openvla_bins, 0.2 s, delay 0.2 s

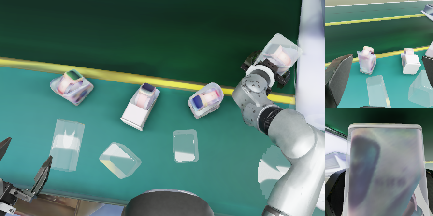R 271 -112 825, 53 -46 71, -76 -63 16, 72. L -249 82 625, 40 -82 40, 91 39 -11, 82. Camera 874, -4 -15 -99

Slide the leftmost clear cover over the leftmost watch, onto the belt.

128 128 131 128 128 128 186 128 128 128 128 128 128 255
